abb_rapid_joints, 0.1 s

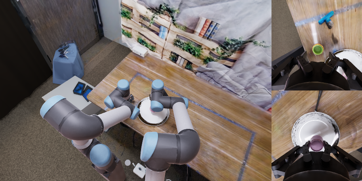R joints -151 -58 90 -121 -90 61, 511 183 87, 0 0 -100, -53 -85 0, 50. L joints -183 -91 133 -133 -90 283, 390 362 90, 0 0 -100, 96 -29 0, 85. Camera -93 -58 1262, 46 31 -83, 56 -83 0
T_ROB_R: MoveAbsJ [-151.5,-58.4,89.8,-121.1,-89.9,61.0], vmax, fine, tool0;
T_ROB_R: g_MoveTo 50.0;
T_ROB_L: MoveAbsJ [-183.4,-90.7,133.5,-132.9,-89.9,283.4], vmax, fine, tool0;
T_ROB_L: g_MoveTo 84.8;

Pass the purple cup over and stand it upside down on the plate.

T_ROB_R: MoveAbsJ [-151.5,-57.3,90.7,-123.1,-89.9,61.0], vmax, fine, tool0;
T_ROB_R: g_MoveTo 9.8;
T_ROB_L: MoveAbsJ [-183.3,-88.4,134.5,-136.4,-89.9,283.6], vmax, fine, tool0;
T_ROB_L: g_MoveTo 70.6;
